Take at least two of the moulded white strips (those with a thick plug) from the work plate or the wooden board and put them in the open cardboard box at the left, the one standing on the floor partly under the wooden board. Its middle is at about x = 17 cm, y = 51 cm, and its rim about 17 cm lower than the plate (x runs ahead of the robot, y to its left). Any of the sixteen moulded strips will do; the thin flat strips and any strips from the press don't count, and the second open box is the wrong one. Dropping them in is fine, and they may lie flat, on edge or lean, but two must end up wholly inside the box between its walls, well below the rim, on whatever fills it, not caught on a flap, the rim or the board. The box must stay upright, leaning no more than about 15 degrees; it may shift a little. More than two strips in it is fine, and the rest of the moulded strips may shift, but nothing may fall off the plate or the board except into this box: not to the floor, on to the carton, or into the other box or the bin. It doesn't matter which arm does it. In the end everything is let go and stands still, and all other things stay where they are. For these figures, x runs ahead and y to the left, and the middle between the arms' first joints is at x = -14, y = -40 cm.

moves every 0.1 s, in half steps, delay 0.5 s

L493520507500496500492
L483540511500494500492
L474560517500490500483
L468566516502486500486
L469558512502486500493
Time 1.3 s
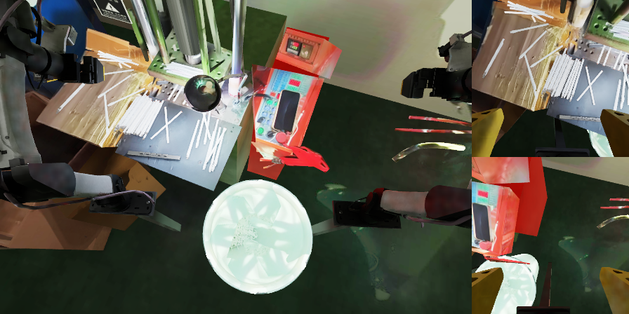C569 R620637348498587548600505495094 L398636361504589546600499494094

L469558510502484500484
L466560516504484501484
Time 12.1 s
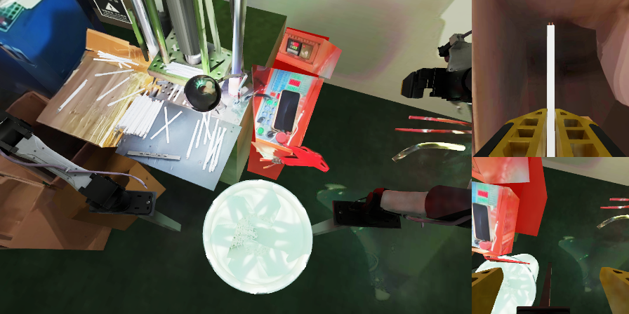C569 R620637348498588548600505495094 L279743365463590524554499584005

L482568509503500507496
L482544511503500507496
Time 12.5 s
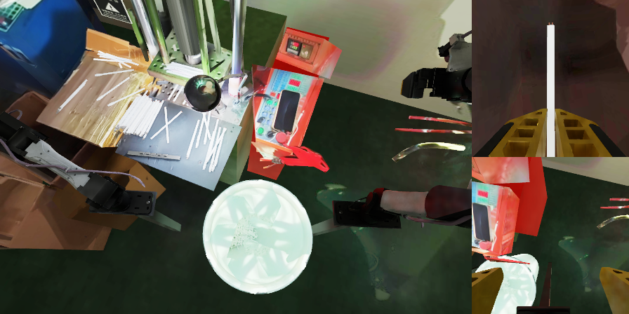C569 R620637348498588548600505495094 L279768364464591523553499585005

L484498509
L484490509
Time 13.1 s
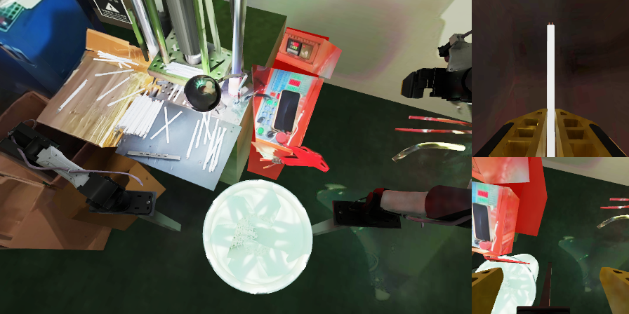C569 R620637348498588548600505495094 L279781365464590523553499585005

L491494506
L491494506
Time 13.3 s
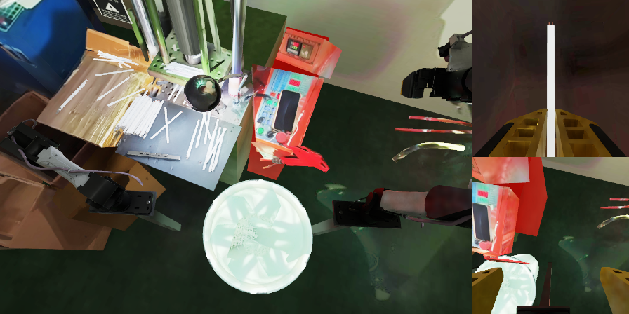C569 R620637348498588548600505495094 L278780365463590524553499585005

L491494506
L491494506
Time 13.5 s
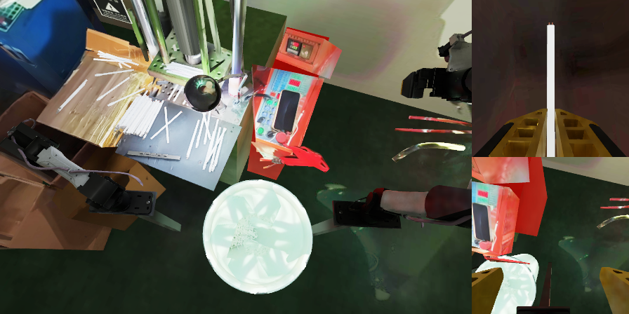C569 R620637348498588548600505495094 L278780365463590524553499585005

L491494506
L491494506
L493496505
hold
L502504498
L502504498
hold
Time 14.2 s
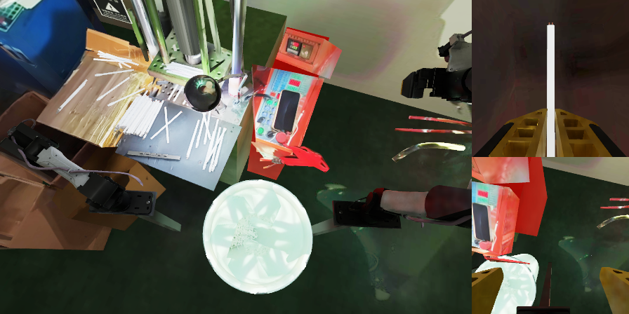C569 R620637348498588548600505495094 L277779365462589524553499585005

hold
hold
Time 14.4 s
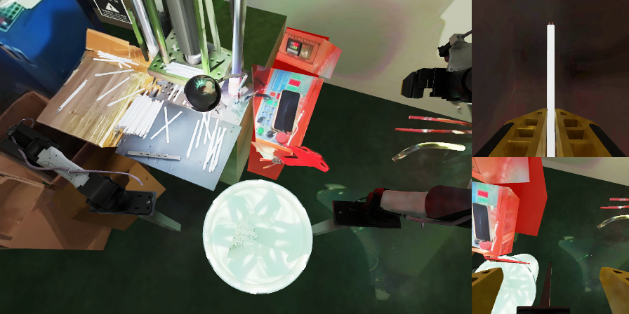C569 R620637348498588548600505495094 L276779366461589525553500585005

hold
L500500500500500500529
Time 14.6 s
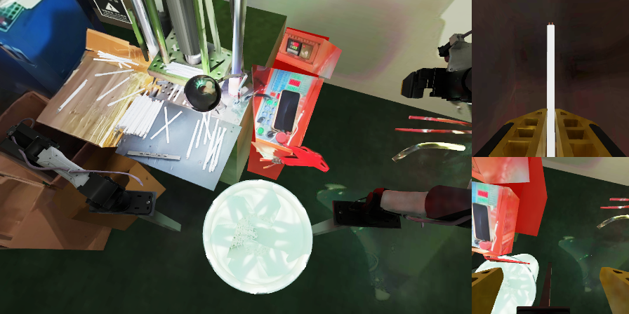C569 R620637348498588548600505495094 L277779366462589525553499585005

L500500500500500500529
L500500500500500500518
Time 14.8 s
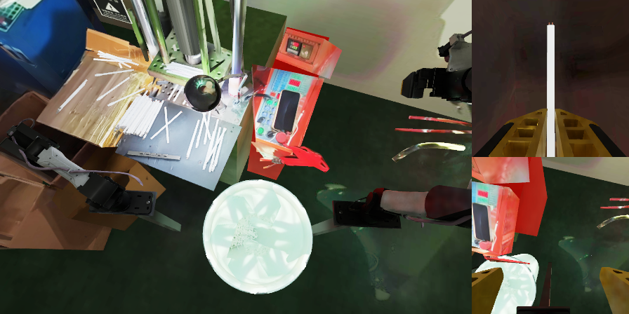C569 R620637348498588548600505495094 L277779366462589524553499585005

hold
hold
hold
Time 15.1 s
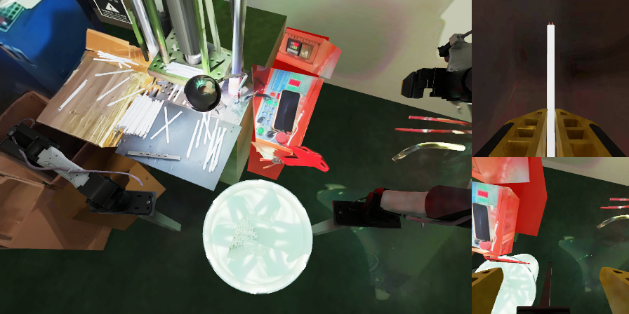C569 R620637348498588548600505495094 L277779366462589524553499585015

L500478500
L500456500
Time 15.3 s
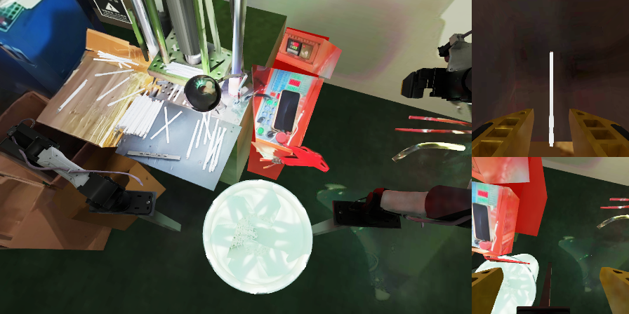C569 R620637348498588548600505495094 L277779366462589524553499585033

L502420500
L488372508
